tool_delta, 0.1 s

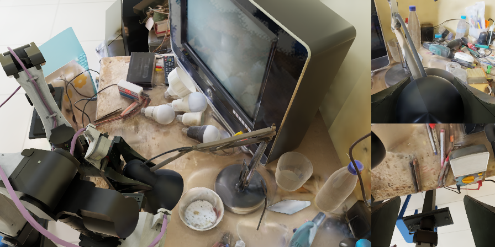R -139 658 206, 36 93 -3, -17 4 -98, 86. L -88 704 376, 98 -17 -14, -14 -2 -99, 56. Camera 944, 0 80 60, 100 0 0

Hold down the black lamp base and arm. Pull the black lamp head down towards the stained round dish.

R514503473497514501501 L487485500509496498458
